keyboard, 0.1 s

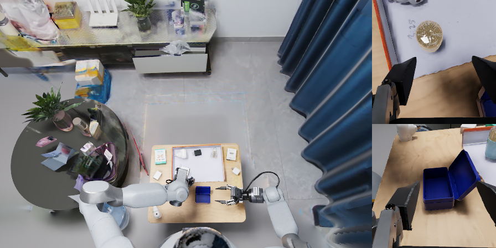R 139 1444 260, -93 37 8, 11 4 99, 63. L -28 1420 357, 12 88 46, 97 -1 -23, 65. Camera 1535, -2 90 43, 100 2 0

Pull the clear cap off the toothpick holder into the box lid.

R> a4 r9 w7 k1 e1 j3 L> a3 w1 x1
